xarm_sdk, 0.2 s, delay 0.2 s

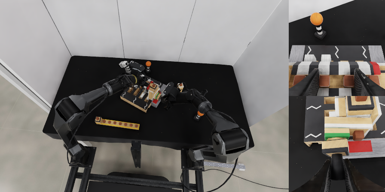R 283 -135 123, 33 54 -77, 85 -52 0, 17. L 392 -6 167, 62 -36 -70, -49 -87 1, 45. Camera -158 -24 922, 50 0 -87, 3 -100 2
right.set_servo_cartesian([282.6, -135.2, 122.7, 179.8, -39.6, 58.6])
right.set_gripper_position(144)
left.set_servo_cartesian([392.3, -6.2, 167.1, 179.2, -45.3, -29.0])
left.set_gripper_position(377)

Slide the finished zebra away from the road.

right.set_servo_cartesian([290.5, -139.9, 141.1, 179.6, -39.8, 58.7])
right.set_gripper_position(0)
left.set_servo_cartesian([393.6, -4.5, 167.1, 179.2, -45.3, -28.7])
left.set_gripper_position(0)
